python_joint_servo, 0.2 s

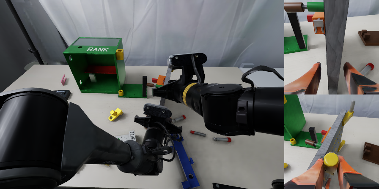R joints 55 76 -41 -72 41 101, 294 -115 216, 84 8 -54, 9 -100 -2, 20. L joints -67 126 -60 -70 -56 27, 296 -85 75, 91 -26 -33, -28 -96 -2, 35. Camera -14 -12 481, 72 0 -70, 0 -100 0
right.servo_j([0.953, 1.332, -0.724, -1.262, 0.713, 1.767])
right.gripper.move(0.020)
left.servo_j([-1.177, 2.204, -1.044, -1.226, -0.981, 0.468])
left.gripper.move(0.035)

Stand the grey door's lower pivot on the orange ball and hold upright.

right.gripper.move(0.000)
left.gripper.move(0.000)
